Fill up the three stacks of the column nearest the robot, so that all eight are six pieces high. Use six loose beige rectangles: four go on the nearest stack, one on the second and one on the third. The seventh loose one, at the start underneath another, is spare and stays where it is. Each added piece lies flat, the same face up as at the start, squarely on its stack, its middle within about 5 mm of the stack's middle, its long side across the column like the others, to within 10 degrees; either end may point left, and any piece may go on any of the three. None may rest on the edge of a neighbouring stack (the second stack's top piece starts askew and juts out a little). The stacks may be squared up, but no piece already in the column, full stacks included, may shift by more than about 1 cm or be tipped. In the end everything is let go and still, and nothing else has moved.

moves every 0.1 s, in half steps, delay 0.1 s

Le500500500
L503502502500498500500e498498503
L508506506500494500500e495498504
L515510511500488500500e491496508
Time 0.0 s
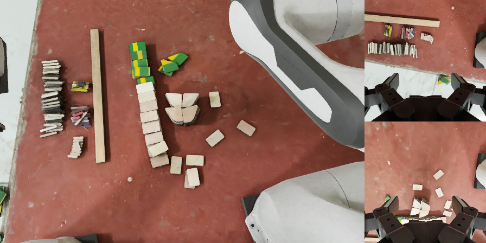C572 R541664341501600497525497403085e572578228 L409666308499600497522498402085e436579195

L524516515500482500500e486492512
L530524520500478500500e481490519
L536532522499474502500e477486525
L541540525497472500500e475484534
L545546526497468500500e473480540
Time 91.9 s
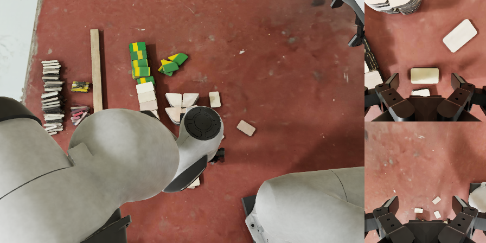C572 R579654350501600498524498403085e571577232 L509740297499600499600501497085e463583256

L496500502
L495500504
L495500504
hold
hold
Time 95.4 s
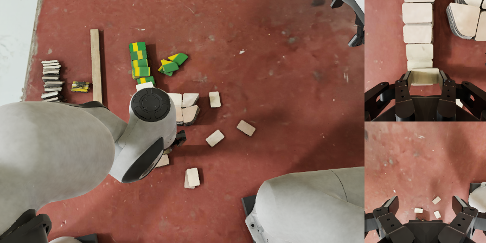C572 R579654350501600498524498403085e571577232 L484730303499600499597501523044e446575250

L488506506
L491506506
L494506505
L495504504
L496504505
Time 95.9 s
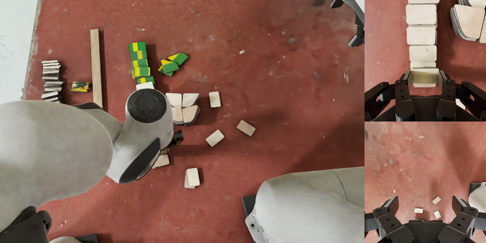C572 R579654350501600498524498403085e571577232 L483731303499600500597501523044e446575250

L496502505
L498502503
L498502503
hold
hold
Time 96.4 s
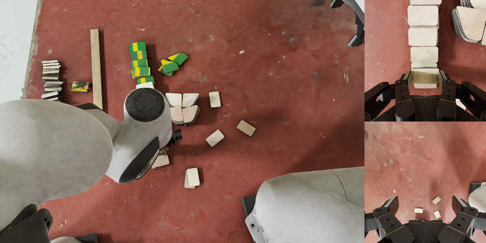C572 R579654350501600498524498403085e571577232 L483731304500600499597501524044e446575251

hold
hold
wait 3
L502504501
L502508501
L499510504
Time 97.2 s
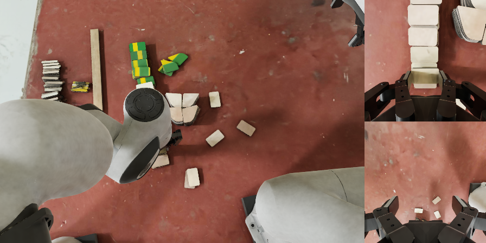C572 R579654350501600498524498403085e571577232 L483731304500600499597500524044e447576251

L500510507
L500510507
L500508507
L501506506
L502504504
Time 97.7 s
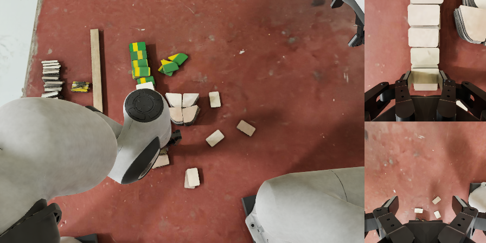C572 R579654350501600498524498403085e571577232 L482733304500600499597501524044e448576252

L502502504
L504500505
L504500505
L502500504
hold
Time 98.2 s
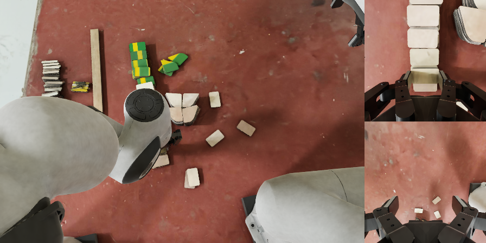C572 R579654350501600498524498403085e571577232 L483733304500600500597500524044e449577253

hold
hold
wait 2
L501498498500500500540
L501498498500500500540
L501498498500500500540
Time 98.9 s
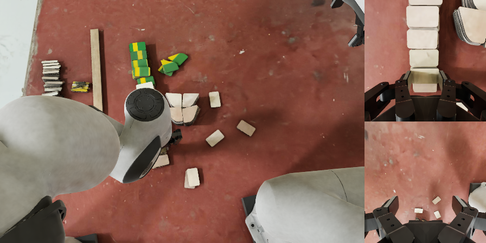C572 R579654350501600498524498403085e571577232 L483734305500600499597501524052e449577253

L501498498500500500533
L501498498500500500521
L501498498500500500507
hold
hold
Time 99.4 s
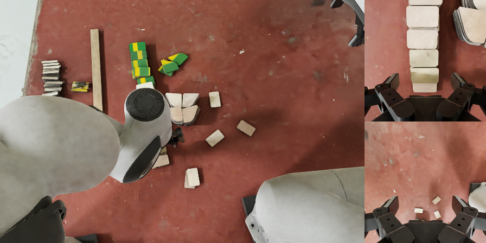C572 R579654350501600498524498403085e571577232 L483734304500600499597501524085e449577252

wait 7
L498484496
L496470495
L506468492500514500500
L515464489500530500500
L522470484501542498500
L523476479501552498500
L523484475500554500500
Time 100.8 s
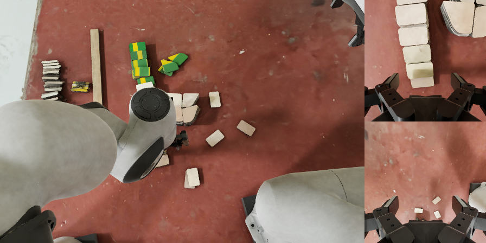C572 R579654350501600498524498403085e571577232 L486731303500600499600500508085e447576251

L522488474500556500500
L523490475500556500500
L523490475500558500500
L524490478500558500500
L524492478500558500500
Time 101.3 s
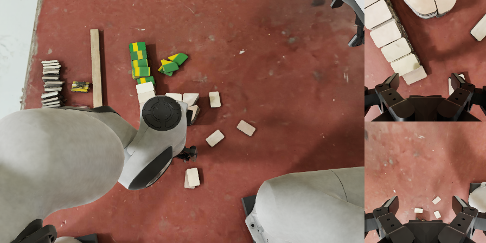C572 R579654350501600498524498403085e571577232 L492730298500600499596500474085e448575249

L523494479502556501500
L523496479502556501500
L524498481502556501500
L524500481502558501500
L523504482502558501500
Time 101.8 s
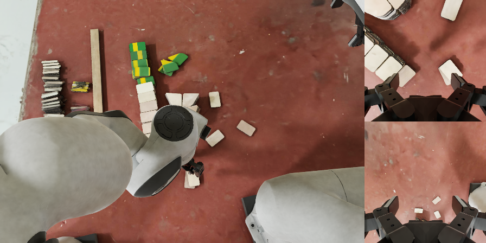C572 R579654350501600498524498403085e571577232 L497730294500600499582500443085e449575248

L523506482502558501500
L523510485502556501500
L525514486502556501500
L524518488502556501500
L523524489502558501500
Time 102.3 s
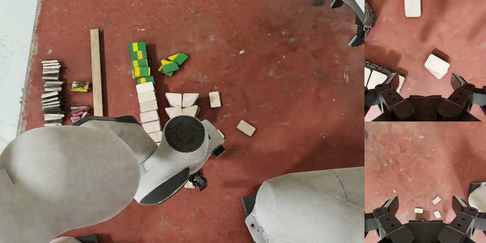C572 R579654350501600498524498403085e571577232 L502730289500600499558499418085e450576248

L523528492502558501500
L522532494502554501500
L516528502502540501500
L511530505502536501500
L508528509503534500500
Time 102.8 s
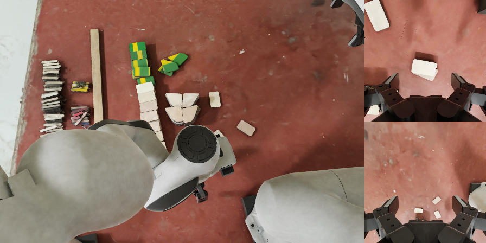C572 R579654350501600498524498403085e571577232 L506733285499600499534499406085e453577249

L506530509503534500500
L503526510503528500500
L503528510501520498500
L502528511501512498500
L501526513501508498500
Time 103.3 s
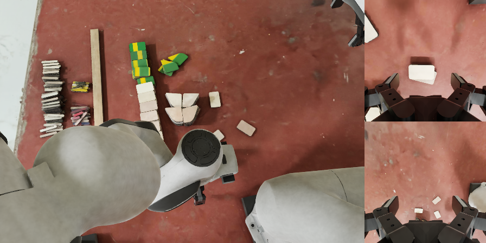C572 R579654350501600498524498403085e571577232 L507736285499600499518500402085e456579251

L499522512
L499518512
L499514512
L501512513
L501510513
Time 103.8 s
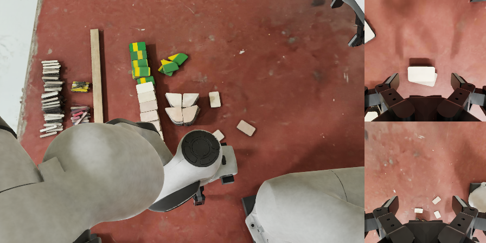C572 R579654350501600498524498403085e571577232 L507737285499600499518500402085e458580252

L500510510
L500508507
L500506503
hold
hold
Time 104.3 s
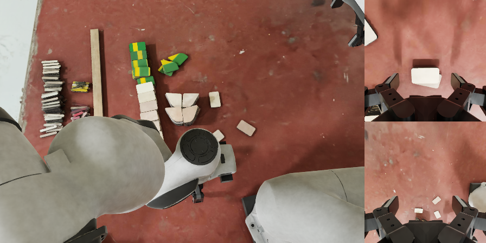C572 R579654350501600498524498403085e571577232 L507739287499600500516500401085e459581254

hold
hold
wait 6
L498498499500500500460
L498498499500502500460
L498498499500502500460
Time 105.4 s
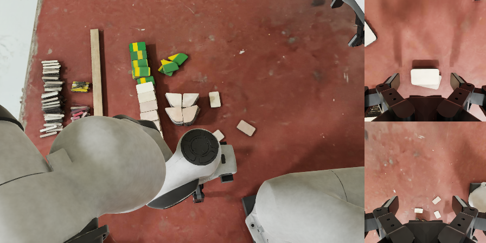C572 R579654350501600498524498403085e571577232 L507739287499600500516500401067e459581254

L498498499500502500460
L498498499500502500460
L498498499500500500460
L498498499500500500460
L498498499500500500460
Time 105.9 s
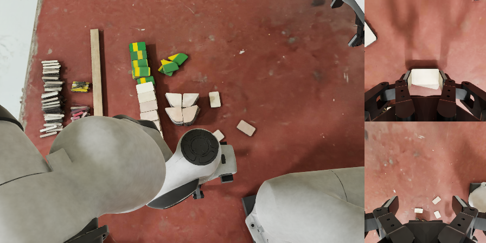C572 R579654350501600498524498403085e571577232 L507739287499600500515500401044e458580254

L497484498
L494470495
L490464500500484500490
L485462504500468500490
L476464505499452502490
L469470505499444502490
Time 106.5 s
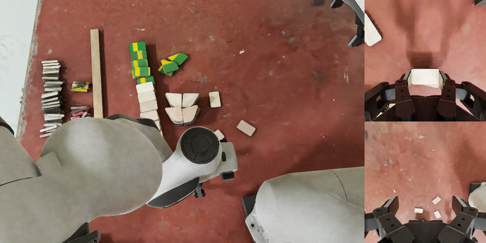C572 R579654350501600498524498403085e571577232 L507736288500600501523501403044e456579252

L466474502499440502490
L464476501497438500490
L467478498497436500490
L470478498497436500490
L470480498498436499490
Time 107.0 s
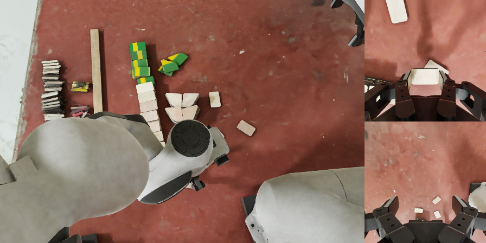C572 R579654350501600498524498403085e571577232 L502734290499600501551501414044e453577251

L472480497498436499490
L471480496498436499490
L472480497498436499490
L472480497497438498490
L474480495497438498490
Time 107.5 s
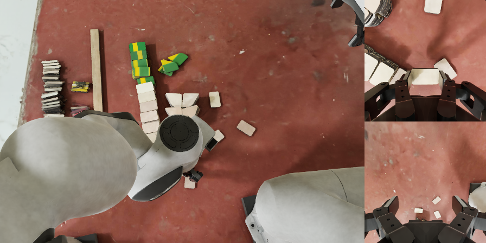C572 R579654350501600498524498403085e571577232 L496732293499600501579502439044e450576249

L474482495497436498490
L472482494496436499490
L472482497496436499490
L472482497497436498490
L472482497497436498490
